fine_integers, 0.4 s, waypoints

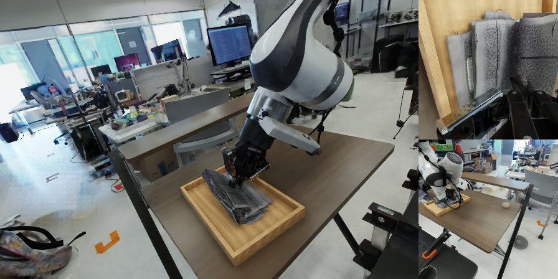R 606 202 39, 13 59 -80, 16 78 60, 10. Camera 279 424 348, 80 -45 -40, -56 -80 -21
60574,20153,3938,3041,28960,9743,977

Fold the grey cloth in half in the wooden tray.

59371,16944,6665,3149,29454,8553,0
